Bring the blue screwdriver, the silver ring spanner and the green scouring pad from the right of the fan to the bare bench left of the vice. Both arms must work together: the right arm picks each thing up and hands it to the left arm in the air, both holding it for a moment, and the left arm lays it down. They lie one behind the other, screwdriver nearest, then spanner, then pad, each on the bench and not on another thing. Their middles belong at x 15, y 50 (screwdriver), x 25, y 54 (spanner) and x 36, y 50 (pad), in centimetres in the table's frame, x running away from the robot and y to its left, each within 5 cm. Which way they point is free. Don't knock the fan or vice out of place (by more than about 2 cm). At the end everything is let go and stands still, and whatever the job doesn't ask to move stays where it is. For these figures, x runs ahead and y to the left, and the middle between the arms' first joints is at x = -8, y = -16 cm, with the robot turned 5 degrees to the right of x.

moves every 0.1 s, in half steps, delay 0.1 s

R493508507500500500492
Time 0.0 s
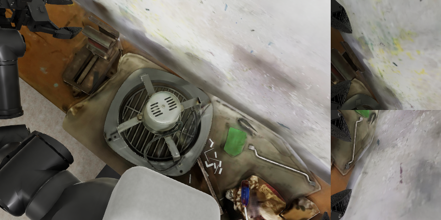C579 R627726219517559579597503476093e539717159 L435724369574559531538501407093e397704267

R486514518498502501492
R464532540498502504494e470500485
R447546557499502506500e457500481
R425564570496502508500
R414570583496504508500
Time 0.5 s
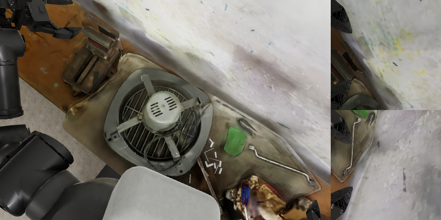C579 R621733228519561577596504473085e533717158 L435724369574559531538501407093e397704267

R406570589495502506500
R404568585492502506500e457492474
R394564582492502506500
R389562581491502504500
R385556579492502503500
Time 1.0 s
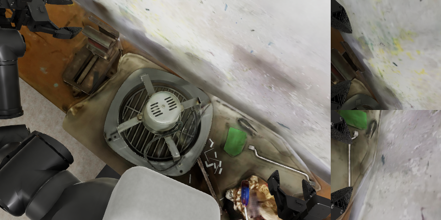C579 R600751248522567571594505466085e520717157 L435724369574559531538501407093e397704267

R380548580493498500500e477494489
R377540575493496500500
R376532571493496497500
R398538557494496499500
R415546543496496501500
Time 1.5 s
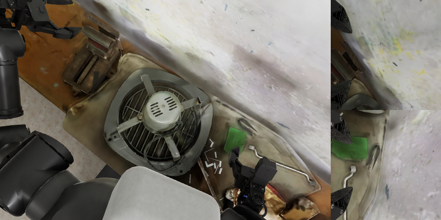C579 R573761266525571566594500465085e514715157 L435724369574559531538501407093e397704267

R456542521
R475536510
R494522499e516500488
R496508498e517502490
hold
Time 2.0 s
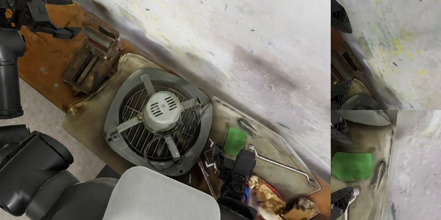C579 R564770270524572565594500466085e513715156 L435724369574559531538501407093e397704267

R500498503
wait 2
R498502501
R500506500
R500508500
R500510497e529500482
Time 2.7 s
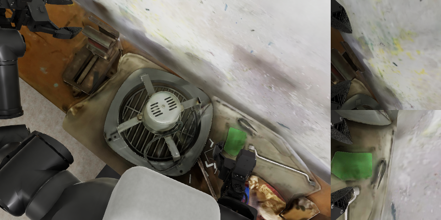C579 R564770271524572565594500466085e515715155 L435724369574559531538501407093e397704267

R500512497e537500479
R503510498
R498508501
R500510500
R499510498e528498485
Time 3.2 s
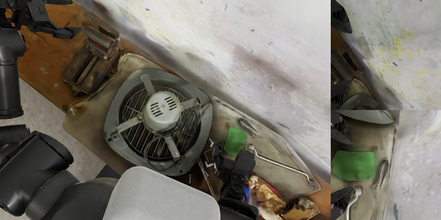C579 R564772270524572565594500466085e519715153 L435724369574559531538501407093e397704267

R499512498e536498482
R504508499
R500508500
R500508500
R497510500e526498489
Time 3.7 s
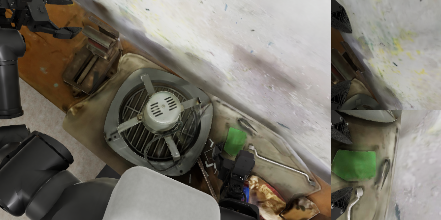C579 R565774270524572565594500466085e524715151 L435724369574559531538501407093e397704267

R497508500e532496487
R502508499
R500508500
R500512500
R500510500e519498492
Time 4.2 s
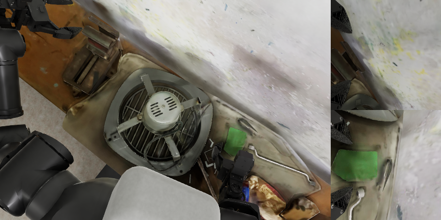C579 R564776270524572565594500466085e528715150 L435724369574559531538501407093e397704267

R499508498e523496491
R502508499
R498510501
R500500500
R500500500
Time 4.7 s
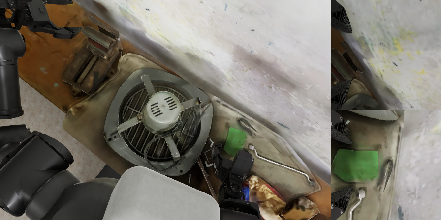C579 R564777271524572566594500466085e531715149 L435724369574559531538501407093e397704267

hold
hold
R500496500500500500461
R500492500500500500461
R502494499500500500466
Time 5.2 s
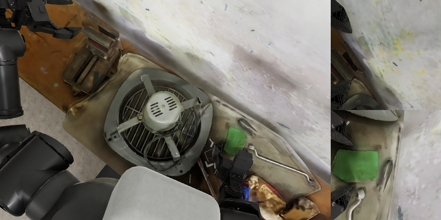C579 R564776271523572566594500466073e531715149 L435724369574559531538501407093e397704267

R502502496500502500481
R502502496500502500482
R502502496500500500482e508498497
Re508498497
hold
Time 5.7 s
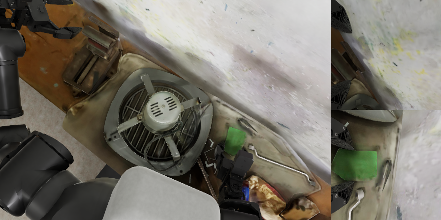C579 R564776271523571566594500466065e531714149 L435724369574559531538501407093e397704267

hold
hold
R500488500 L513496494500502500500
R500472500 L522492487500504503500
R500434507503496498490 L552484470499510506500
R502404513505494497490 L576478456500514507500e483490493
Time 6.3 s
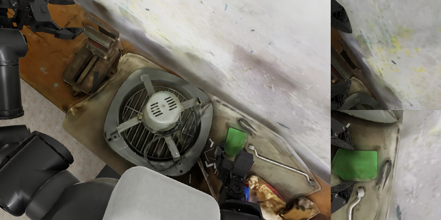C579 R564775270523572565594500466065e532714149 L437723368574560530537501407093e397704267

R500382534515474490490 L602468443501522509500e479486498
R495376552522458482490 L610466434499524513500
R485384555519450479490 L620464430504528512500
R470388558517444483490 L621464429508532511500
R463392558514442482490 L618466428511534512500
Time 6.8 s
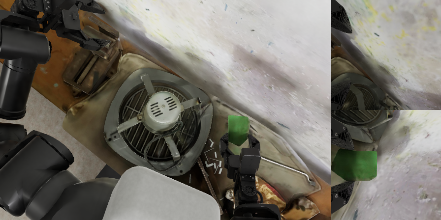C579 R562749278511563577599493492065e548712148 L461716354573566518521503402093e395702268

R458394559513444484490 L617466430512536514500e495468555
R447398560510442486490 L616470428515538511500e500464562
R446404558507442485490 L613472427518540512500
R447414557502442479490 L611476421517542510500
R444422557498440477490 L609474418517542507500
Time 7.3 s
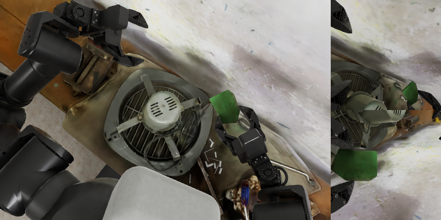C579 R548722293472557577586479547065e578699165 L493707335569572502485517403093e397694283

R453440551495446476490 L605478413516542501500
R462456544493454476490e539438607 L603480410513544498500
R474474528493470480490e520456577 L590486419512538496500
R482482520496482488490 L578488427510532497500
R490494507498490494490 L555492449506524498500
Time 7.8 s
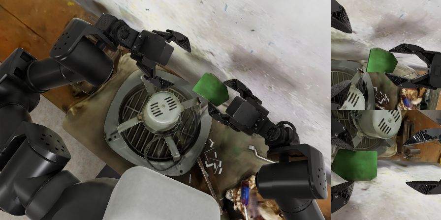C579 R538711303456568559557470577065e590686188 L518702315567573487453528416093e407690296

R495496503 L536492467505516497500
L515498487502506499500
L505500494
hold
hold
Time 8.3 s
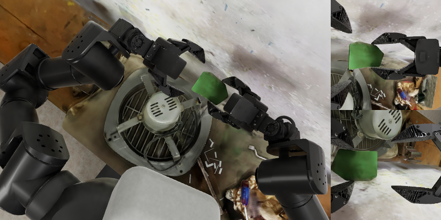C579 R537710304456569558554469578065e591684191 L524701309566573483446531422093e412690299

hold
L510510500
L518520497
L531536492
L542546490
L538542488499502498500
L527532490
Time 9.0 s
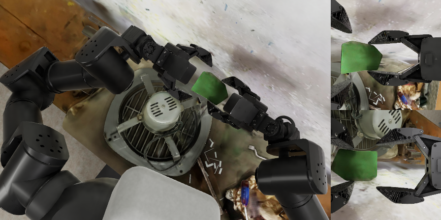C579 R537710304456569558554469578065e591684191 L531708308567573483446532422093e415693298

L512518496500500500460
L503508498498500501460
L500502500500500500460
L500500500500500500475
L500500500500500500477
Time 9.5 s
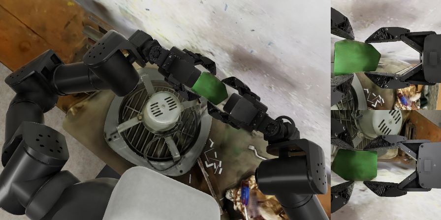C579 R537710304456569558554469578065e591684191 L534711307567572483446532422070e417694297

L500500500500500500477
L500500500500500500477
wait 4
R500500500500500500527
R500500500500500500527
R500500500500500500523
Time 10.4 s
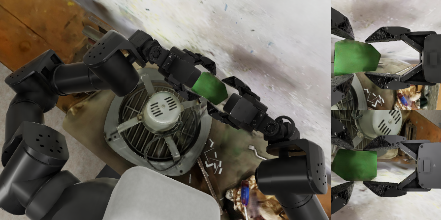C579 R537710304456569558554469578073e591684191 L534711307567572483446532422070e417694297

R502500499500500500511
hold
hold
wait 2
R510494490
R519486482
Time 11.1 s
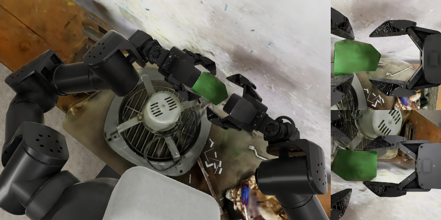C579 R537710303456569557554469579091e591683190 L534711307567572483446532422070e417694297

R541478464498502501500 L490500507497496500490
R556474448 L479498515496492501490
R574510442491498501460 L451496537491484504490
R578548440484494502460 L427492552487480506490
R589580432478494501460 L404492573485472506490
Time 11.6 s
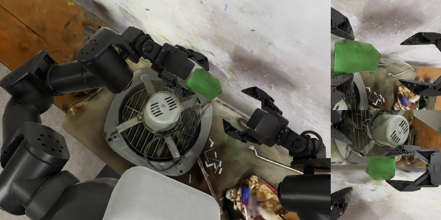C579 R549708292454571553552473581079e595679178 L527711311567573484451526417070e413694295

R593590427478492501460e500498441 L392492579483468507490
R596598425480490499469e494504450 L385498584485464506490
R592598425483488500479 L384500585485464503490
R596596425483488497490 L381506582485464503490
R595598423485486496500 L380510583487462502490
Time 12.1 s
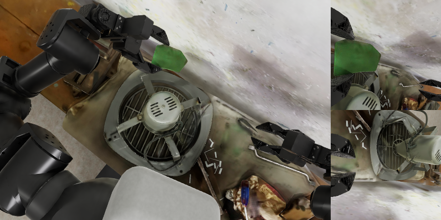C579 R569727275449577538542485589028e595677165 L503710328567574490473512405070e400692289

R599592425485490496500 L379514578488462501490
R606588428484494494500 L381518577489462498490
R615576434485498493500e493520517 L381520574492462496490
R618568438485502493500e493520532 L380524573495462496490
R601562453488506496500 L380528570497462495490
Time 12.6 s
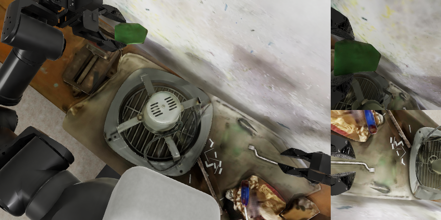C579 R598751255450584521532496595025e595679166 L470714350568573508508503400070e391693278

R585560464489508495500 L379532568495460493490
R546550482493504497500 L379536568497460492490
R517542493 L381538567501460492490
R502522499 L383542563501460492490
R500508500 L384548560500460493490
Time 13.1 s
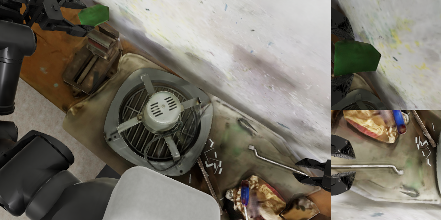C579 R612763249453586517535500594025e594682174 L441723368566569530542500409070e391698269

L388560560499460496490
L394568558498462497490
L407584551494462502490
L415596550493462505490
L435608539490466507490
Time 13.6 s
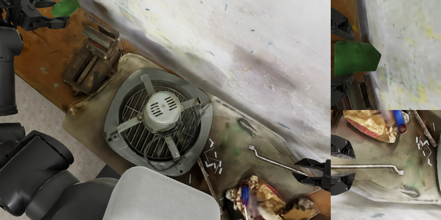C579 R612764249453586517535500594025e593682175 L413741383551570551571499429070e395701269

L443620533487468509490
L466612524490478507490
L483602514493488505490
Re505490497 L495574503494494502490
Re507490495 L500548497
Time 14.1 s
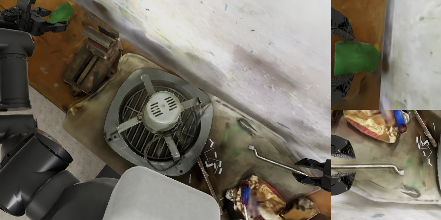C579 R612764249453586517535500594025e593682175 L402767390535576554584500446070e402703275

R502500496 L501520502
L500506500
hold
hold
hold
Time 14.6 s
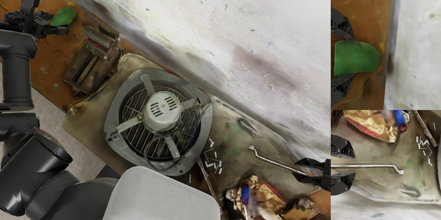C579 R612764249453586517535501594025e594681175 L402772390535577554584499446070e403703276

hold
hold
R497514502 L501506502
R492528503 L501512502
R487540502 L501518502502500499490
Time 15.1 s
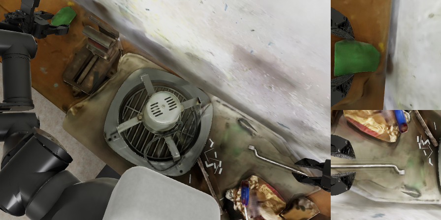C579 R612765249453586518535500594025e594682176 L402772390535577554584500446070e403703276

R487546502 L501520502
R492540499 L501522502
R496530498 L501520502
R500516500500502500475 L501510502501500502519
R498506501502502499475 L500502500501500502519
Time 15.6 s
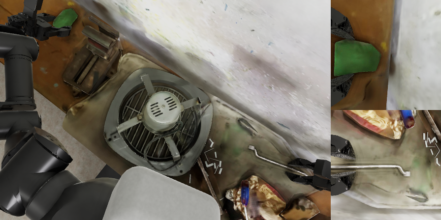C579 R610774249453586517535500594025e592685180 L402776391535576554584500446070e404704277

R497502500500500500483 L502500499500500500516
R498502497 L499502498500500500508
hold
hold
hold
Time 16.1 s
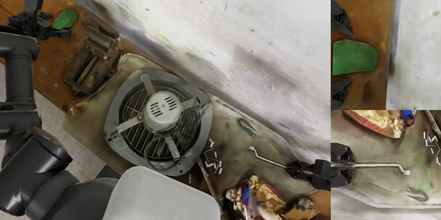C579 R610774249453586518536500593005e592685179 L402776391535576555584501446088e404704277

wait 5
R500488500 L500486500
R500476500 L500472500
R498442501504500499496 L509436499500506500500
R493416505507500500496 L517408496500510500500
R463404507522498499496 L540386491501522502460
R431404510534496500496 L566382483500534500460
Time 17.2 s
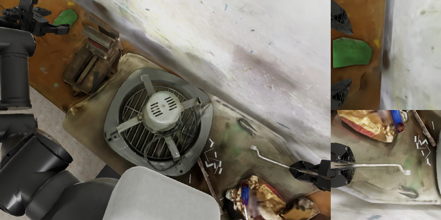C579 R608762250453586521536497593005e594681170 L405763389538577552581499442086e401702275

R411412516534496503496 L579388473500538500460
R405416533532500504496e491472425 L582394467500538503466
R406422557524504503496e491490460 L589398459500538503480
R410430574515508504496 L591400455501538502489
R417434593511510505496 L592408450501536502500
